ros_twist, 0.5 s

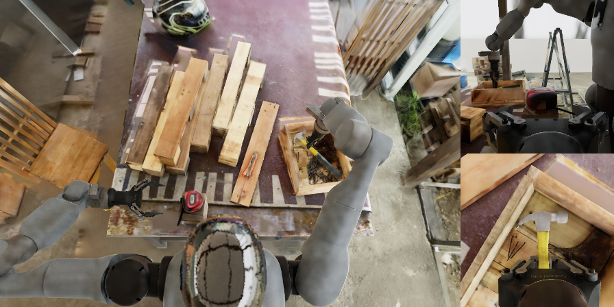R 567 -377 81, 3 3 -100, 62 -79 -1, 18. L 276 220 233, 0 -99 -10, -100 0 1, 101. Camera -37 -5 1282, 43 -1 -90, 0 -100 1

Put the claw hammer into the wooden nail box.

right_twist: {linear: {x: 0.002, y: -0.001, z: -0.038}, angular: {x: -0.01, y: 0.00, z: 0.00}}
right_gripper: {position: 0.036}
left_twist: {linear: {x: 0.000, y: 0.000, z: 0.000}, angular: {x: 0.00, y: 0.00, z: 0.00}}
left_gripper: {position: 0.102}
